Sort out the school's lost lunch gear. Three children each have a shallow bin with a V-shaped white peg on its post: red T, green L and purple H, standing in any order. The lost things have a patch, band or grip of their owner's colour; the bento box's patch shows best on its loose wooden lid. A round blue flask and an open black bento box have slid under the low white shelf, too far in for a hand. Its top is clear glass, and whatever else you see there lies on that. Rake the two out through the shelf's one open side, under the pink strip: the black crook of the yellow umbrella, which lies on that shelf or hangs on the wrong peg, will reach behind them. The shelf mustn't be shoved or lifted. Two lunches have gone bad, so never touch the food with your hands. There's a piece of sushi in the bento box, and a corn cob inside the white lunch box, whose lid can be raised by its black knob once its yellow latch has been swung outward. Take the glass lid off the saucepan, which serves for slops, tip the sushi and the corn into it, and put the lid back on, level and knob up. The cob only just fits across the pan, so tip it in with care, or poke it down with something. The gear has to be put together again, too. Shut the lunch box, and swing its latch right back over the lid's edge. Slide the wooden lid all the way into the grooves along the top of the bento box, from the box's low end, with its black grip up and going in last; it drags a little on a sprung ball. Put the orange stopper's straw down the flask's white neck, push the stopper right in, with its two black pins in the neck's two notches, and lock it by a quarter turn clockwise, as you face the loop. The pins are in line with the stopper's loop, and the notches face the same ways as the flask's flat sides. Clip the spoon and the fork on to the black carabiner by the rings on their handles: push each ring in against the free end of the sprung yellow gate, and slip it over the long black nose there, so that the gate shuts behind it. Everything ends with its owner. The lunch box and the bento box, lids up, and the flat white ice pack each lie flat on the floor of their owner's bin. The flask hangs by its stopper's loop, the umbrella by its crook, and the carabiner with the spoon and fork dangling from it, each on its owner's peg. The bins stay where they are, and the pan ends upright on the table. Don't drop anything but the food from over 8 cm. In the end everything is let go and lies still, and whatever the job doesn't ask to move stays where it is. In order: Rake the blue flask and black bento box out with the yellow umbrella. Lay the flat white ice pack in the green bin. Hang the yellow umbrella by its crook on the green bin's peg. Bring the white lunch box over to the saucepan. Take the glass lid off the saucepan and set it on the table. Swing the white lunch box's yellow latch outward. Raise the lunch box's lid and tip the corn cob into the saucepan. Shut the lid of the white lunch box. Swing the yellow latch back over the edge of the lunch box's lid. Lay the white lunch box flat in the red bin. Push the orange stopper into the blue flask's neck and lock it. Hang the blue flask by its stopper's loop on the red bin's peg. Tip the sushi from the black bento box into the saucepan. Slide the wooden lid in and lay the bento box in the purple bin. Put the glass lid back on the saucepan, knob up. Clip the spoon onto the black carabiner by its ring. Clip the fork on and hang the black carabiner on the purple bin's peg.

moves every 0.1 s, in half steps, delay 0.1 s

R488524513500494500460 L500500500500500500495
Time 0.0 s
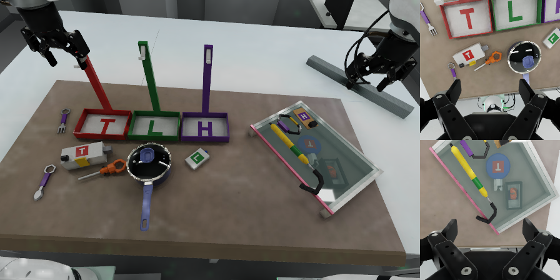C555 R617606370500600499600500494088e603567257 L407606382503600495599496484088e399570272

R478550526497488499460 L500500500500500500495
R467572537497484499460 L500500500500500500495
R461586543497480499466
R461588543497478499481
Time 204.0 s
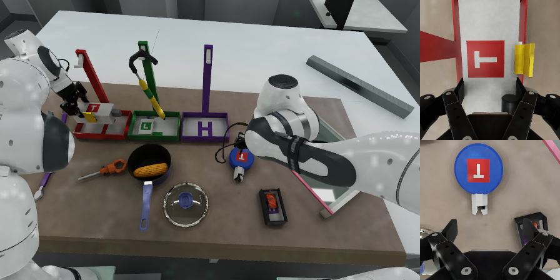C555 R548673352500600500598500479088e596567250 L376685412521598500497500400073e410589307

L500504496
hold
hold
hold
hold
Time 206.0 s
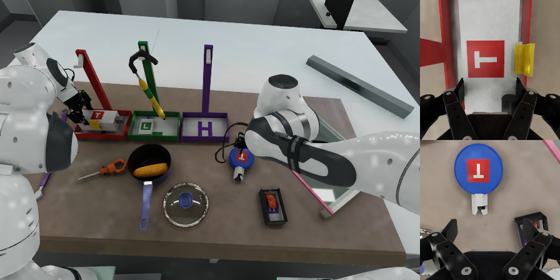C555 R548673352500600500598500479088e596567250 L377695411521598500498500400073e411590308

L486534514
L486534512
L486530512
L486528512
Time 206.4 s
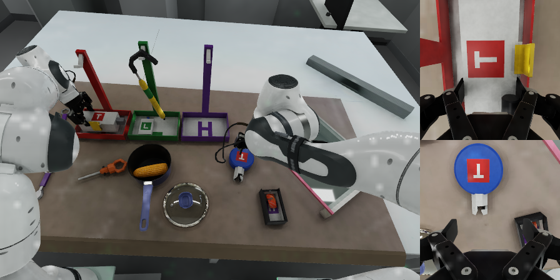C555 R548673352500600500598500479088e596567250 L377698411521598500498500400073e411591309

L486522514
L486520514
L486518514
L486518514
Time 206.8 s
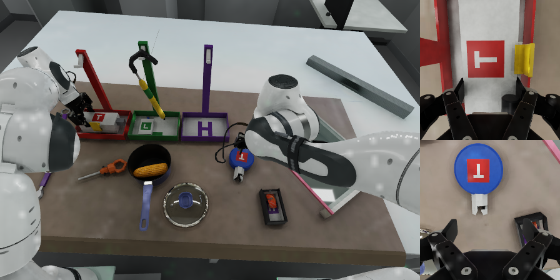C555 R548673352500600500598500479088e596567250 L377699411521598500498500400073e411591309

L488516513
L490512513
L494504513
L499500509
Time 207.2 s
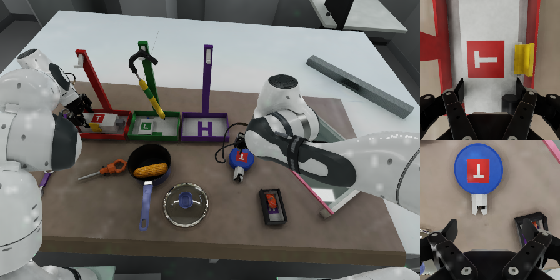C555 R548673352500600500598500479088e596567250 L376701412521598500498501400073e411593311

hold
hold
L500500496
L502500495
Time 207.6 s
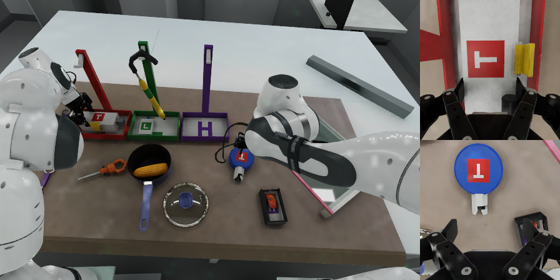C555 R548673352500600500598500479088e596567250 L375701413520598500497501400073e411594311

L502500495
L502500495
L502500495
L500500496
L500500496
L500500496
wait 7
R500500500500500500478 L499500498500500500514
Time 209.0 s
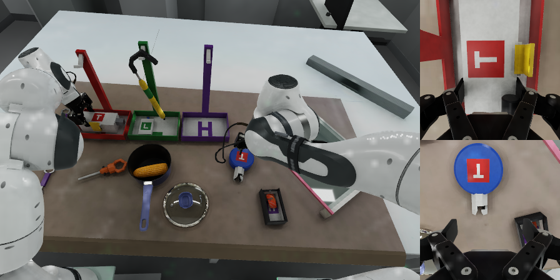C555 R548673352500600500598500479088e596567250 L376701413521598500497500400073e411594312

R500500500500500500478 L500500500500500500511
R500500500500500500478 L500500500500500500511
R500500500500500500493 L498500501500500500508
L491470504
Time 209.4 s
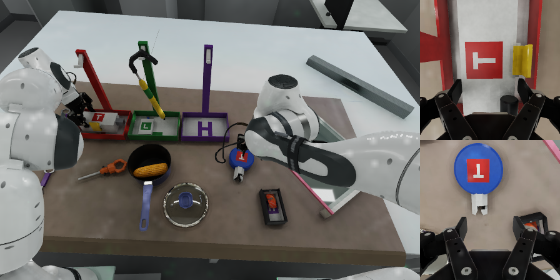C555 R548673352500600500598500479066e596567250 L376701412521598499497499400084e411593311

L485440506
L485434506
L484414502
L483404496
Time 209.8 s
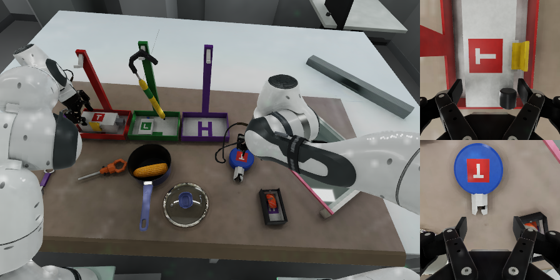C555 R548673352500600500598500479066e596567250 L374697413522598499498500400084e410593311

L485406478
L486414465
L493432438
L500450414
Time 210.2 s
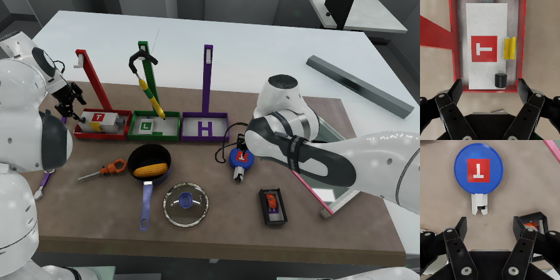C555 R548673352500600500598500479066e596567250 L371685411522598499498499400084e408588307

L507466400
L514474391
L516478388
L519482406
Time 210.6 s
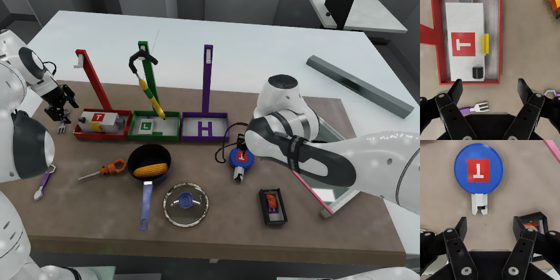C555 R548673352500600500598500479066e596567250 L369680399519598497498497400084e405581297

L532488414506498500500
L545492419507496501500
R490528502 L552496436508494503500
R480556504 L559498453508496499500
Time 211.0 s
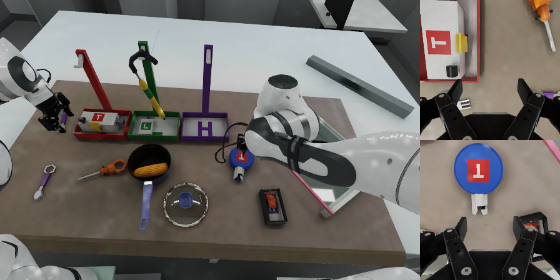C555 R548673352500600500598500479066e595567251 L370679387516599496502496400084e398574283

R474570506 L552498468508498499500
R474574506 L561504469508494503500
R481564506 L575510468506488510500
R485554506 L595514462507484512500
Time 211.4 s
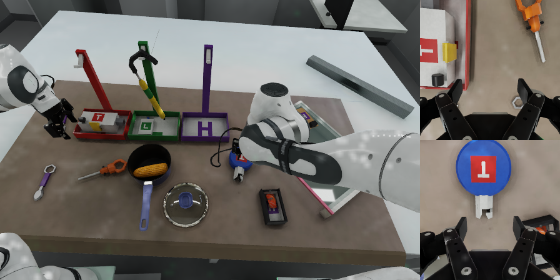C555 R545682353500600499598500479066e594567255 L376680381514599496507495400084e391571274

R491534504 L581508470509490507500
R494532502 L580506468509490507500
R494534502 L576504463509488507500e470496445
R496538501 L577506461508486510500
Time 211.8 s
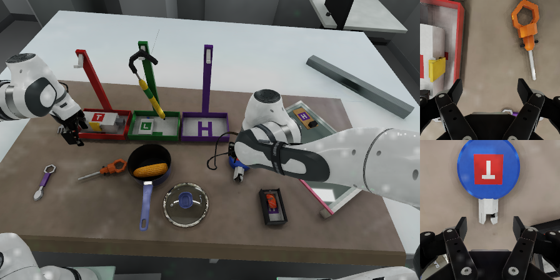C555 R543688353500600498598500479066e592568260 L387684376508600495516494401084e388570269

R496534501 L565502468510490509500
R498532501 L555500471510490509500
R501526502 L547498477509492507500
R503522501 L541496479509492507500
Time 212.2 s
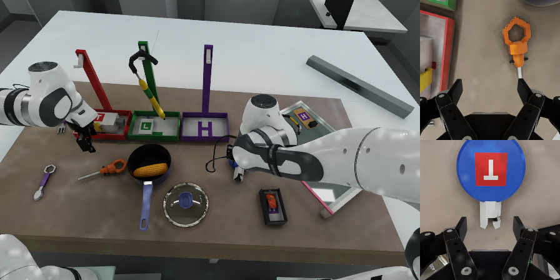C555 R542693353500600498598500479066e591569263 L397686370503600494524494403084e388569266

R504520500 L536494483509494505500
R504516500 L531494486510496504500
R504514500 L525492488510498504500
R504512500 L522492489510500503500
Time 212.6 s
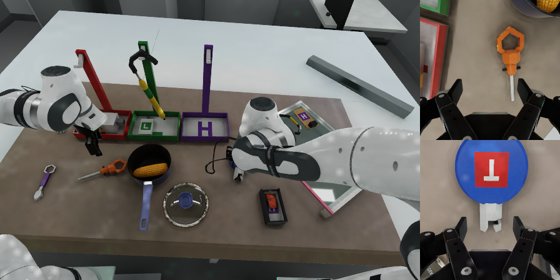C555 R542695354500600498598500479066e591569264 L402688368499600494529494405084e388569265

R504512500 L520490492510500503500
R504512500 L519490493510500503500
R504512500 L519490493510500503500
R504510500 L515488494512502502500
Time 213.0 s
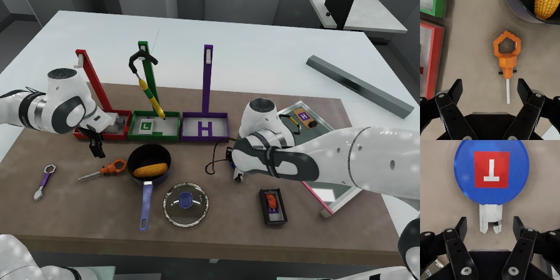C555 R542697354500600498598500479066e591570265 L405689366498600493532494405084e389569265

R504508500 L512488497511504500500
R504506500 L508486499511504500500
R504504500 L504486500511504500500
R504504499 L504486500511504500500
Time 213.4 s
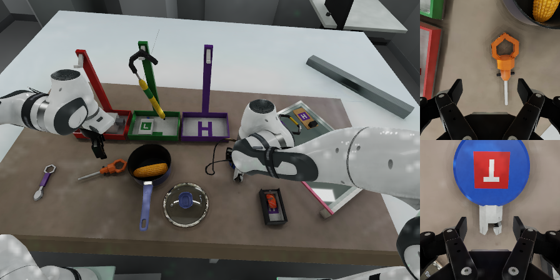C555 R542697354500600499598500479066e591570265 L406689365497600493533494406084e389569264

L504486500511504500500
L506486498510504498500
L503490497506502498500
L501494497
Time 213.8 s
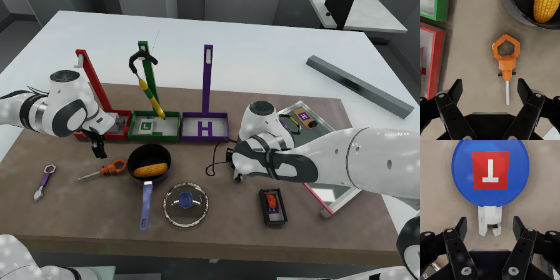C555 R542698354500600500598500479066e591570265 L406688366497600497531498405084e387569262

R500496500
R500496500 L499502503
R500496500 L500504504
R500496500 L500504504
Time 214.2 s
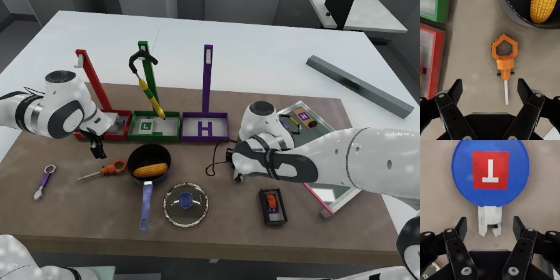C555 R542698354500600500598500479066e591570265 L406687365498600498531499405084e385569260

R500496500 L500504504
R500496500 L500504504
R500496500 L500504504
R500496500 L500504504
L500504504
L500504504
L500504504
L500502506
L500498506
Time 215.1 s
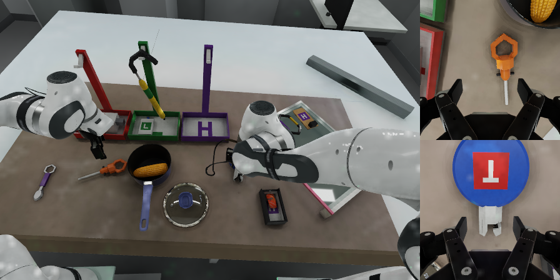C555 R542698354500600500598500479066e591570265 L406687365497600497531498405084e386569261

L500496506
L500496506
L501496504
hold
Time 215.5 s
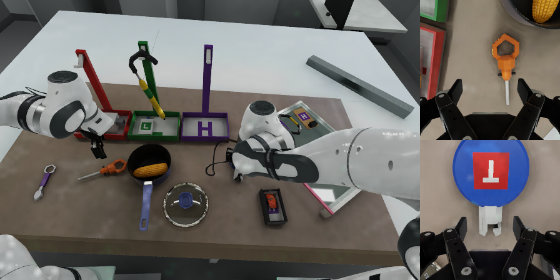C555 R542698354500600500598500479066e591570265 L406687365497600498531499405084e386569261

hold
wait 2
L527508483499494503494
L553514470497486508494
L556516467497486510494
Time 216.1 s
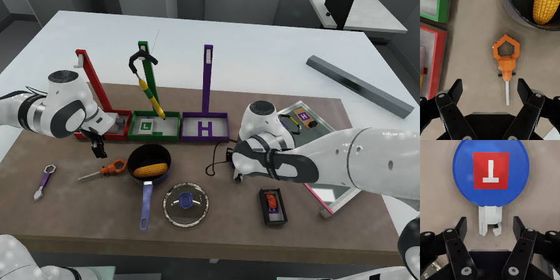C555 R542698354500600500598500479066e591570265 L408687366496600498533499406082e387569262

L552524462497488510500
L538528465497490510500
L518542469499492507500
L505554474500496504500
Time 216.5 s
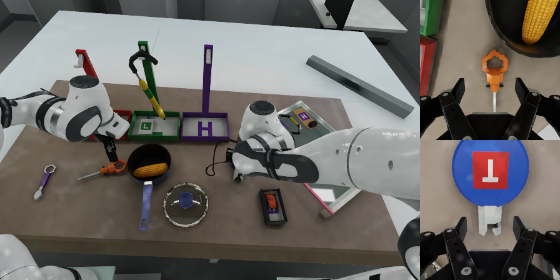C555 R542698354500600500598500479066e591570265 L417690362492600496539499408078e390569263

R502520499 L494566481
R502538499 L490572485
R500538500 L489556489
R498546505 L487552490
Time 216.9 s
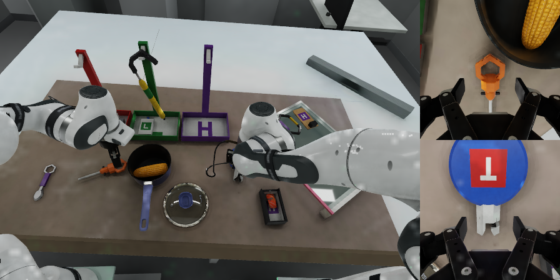C555 R543699353501600499598499479066e591570265 L417697360490599495540500408078e393569266

R493548509 L490544491
R492548512 L490542491
R492544512 L492536490
R493538514 L494532490
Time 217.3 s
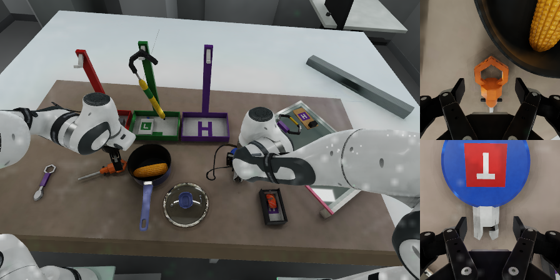C555 R543704352501600499598499479066e590570267 L416703360489599496540500409078e396570269

R494534513 L496528489
R494532513 L497526488
R494532513 L497528488
R494528513 L500522489
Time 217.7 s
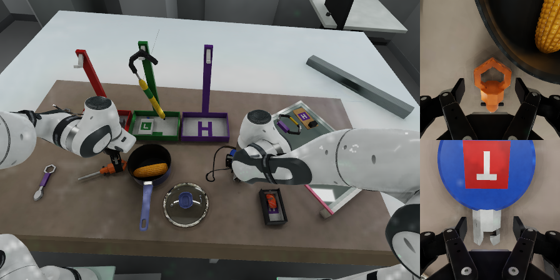C555 R543707352501600499598499479066e590571270 L416707360488599496540501409078e397570271

R496526512 L500520489
R496526512 L500520489
R496522512 L500516489
R496520512 L499514487
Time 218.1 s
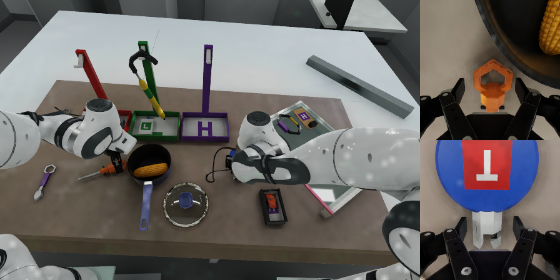C555 R543708352501600499598499479066e589572271 L415708360488599496541501409078e398570273

R496518512 L501510487
R496518512 L502508488500502494500
R497516510 L502508488500502494500
R499512507 L502508488500502494500
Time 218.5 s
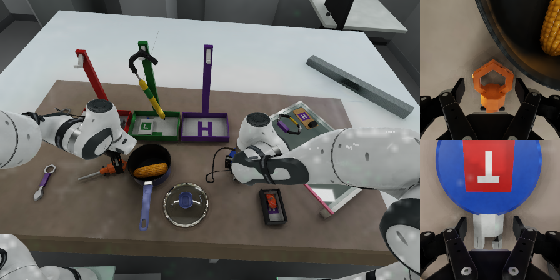C555 R542709353500600500598500479066e589572272 L415709360488599496541501409078e399570273

R499506507 L502506488
R498500505 L501504491
R497494503 L502500495
R497494503 L503496497
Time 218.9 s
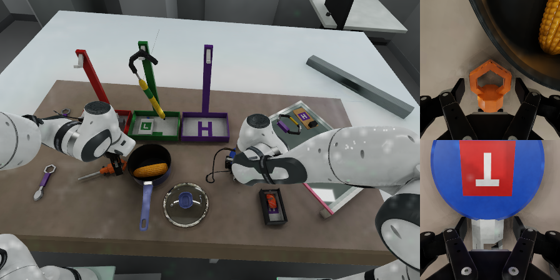C555 R543711353500600500598500478066e589573273 L415711359490599496540500409078e399570273

R497494503 L504494499
R498496501 L502494499
L502494499
L500494500
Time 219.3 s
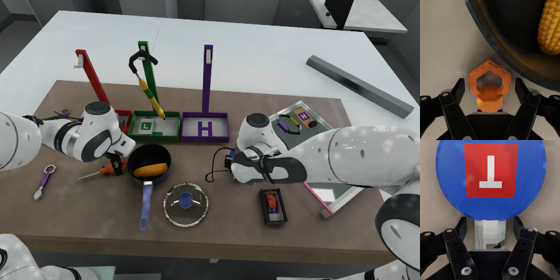C555 R542711354500600500598500479066e589573273 L415711359490599496540500408078e399570273

L500494500
L500494500
L499496498
hold
hold
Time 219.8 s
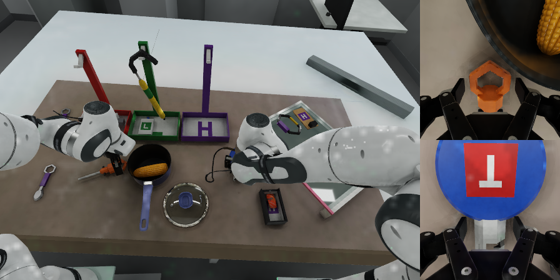C555 R542711354500600500598500479066e589573273 L416710359491599496540500408078e398570273

L499500496
L499500496
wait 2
R500498500500500500460 L499500498498500501460
R500498500500500500460 L499500498498500501460
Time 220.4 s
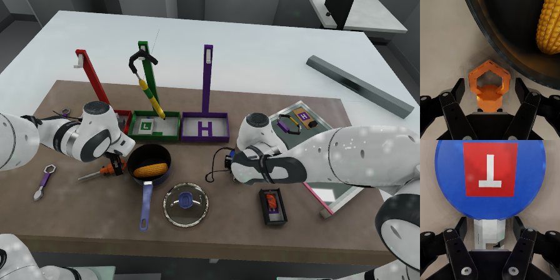C555 R542711353500600500598500479066e589573273 L415710359491599496540500408078e398570273

R500498500500500500460 L500500500500500500460
R500500500500500500460 L501500502500500500460
R500500500500500500461 L501500502500500500460
R500500500500500500461 L501500502500500500460
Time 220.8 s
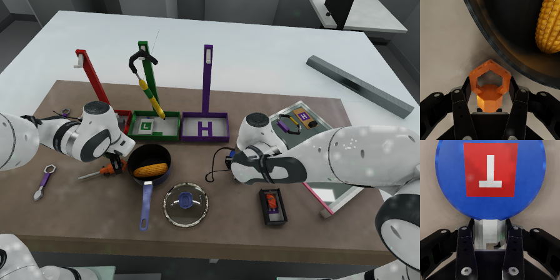C555 R542711354500600500598500479039e589573273 L415710358490599496540500408058e398570272

R500500500500500500461 L501500502500500500460
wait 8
L492490497500490500490
L486482493500482500490
L474480483500468500490
L463480478501456502490
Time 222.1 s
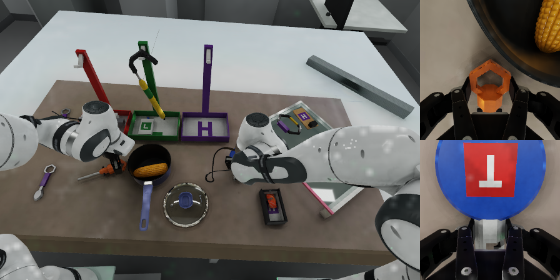C555 R542711354500600500598500479039e589573273 L415709358491599495543499410058e397570272

L454484471503448501490
L450492466503444501490
L448496461503442501490
L449498458503444501490
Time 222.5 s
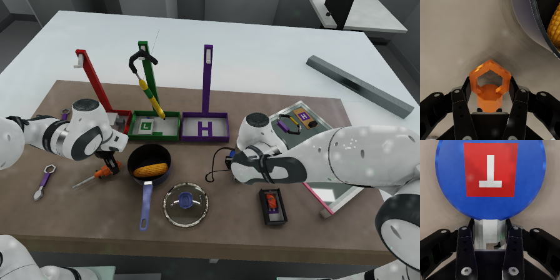C555 R542711354500600500598500479039e589573273 L410708355493599492563498422058e394569269

L461498468501458504490
L465496471501462504490
L466496475501466504490
L467498477502466506490
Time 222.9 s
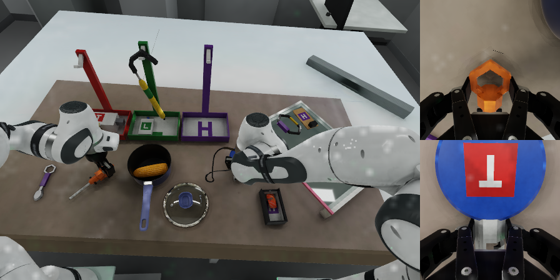C555 R542711354500600500598500479039e589573273 L405708351496599490578497437058e391569265

L470498480502474506490
L474502483502478506490
L476506484502480506490
L477510486502482506490
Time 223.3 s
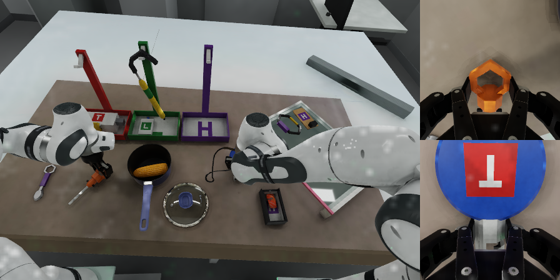C555 R542711354500600500598500479039e589573273 L402708349497599490585497447058e389569264

L478512487504484505490
L479512491504486505490
L483510494504488505490
L485508495504490505490
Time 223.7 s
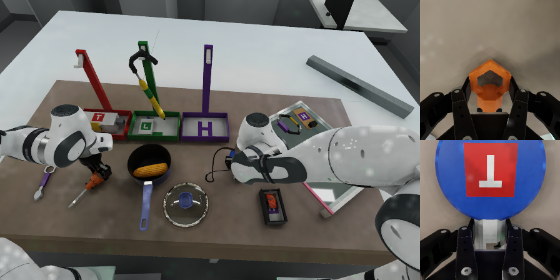C555 R542711354500600500598500479039e589573273 L401709348497599489588497452058e389569264

L487506499504492505490
L489506500506494504490
L489506500506494504490
L489506500506494504490
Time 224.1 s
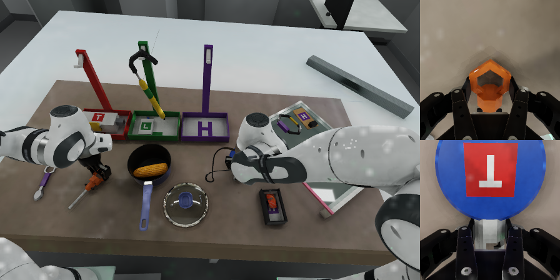C555 R542711354500600500598500479039e589573273 L400709347497599489589497454058e389569264

L488504498504496505490
L491502499
L495500498
hold
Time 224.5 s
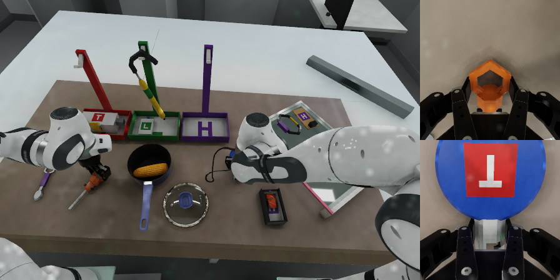C555 R542711354500600500598500479039e589573273 L399710347496599491590500456058e389569263

hold
hold
hold
hold
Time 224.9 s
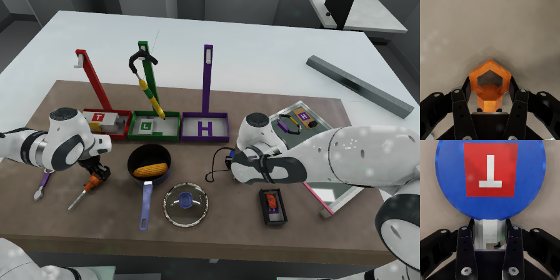C555 R542711354500600500598500479039e589573273 L399710347496599491590500456058e389569263

hold
L500500500500500500524
L500500500500500500524
L500500500500500500524
L500500500500500500518
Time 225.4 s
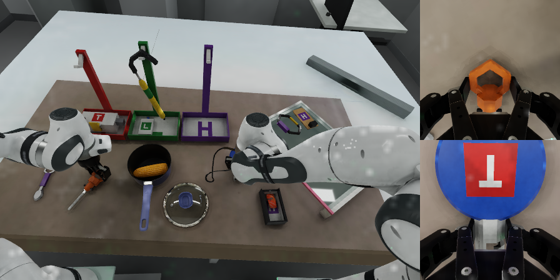C555 R542711354500600500598500479039e589573273 L399710347496599491590500456070e389569263

L501498502500500500507
hold
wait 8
L501492502486500508500
L499486503471500514500
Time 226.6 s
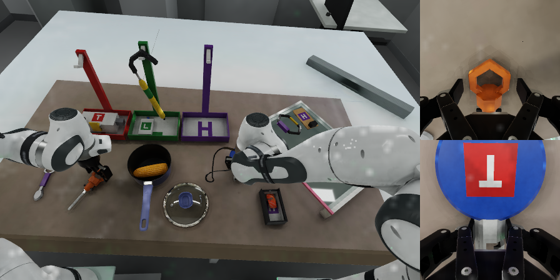C555 R542711354500600500598500479039e589573273 L399710347496599491590500456082e389569263

L501486504459500521500
L507492512452500526500
L512508519448500527500
L514520520445500529500
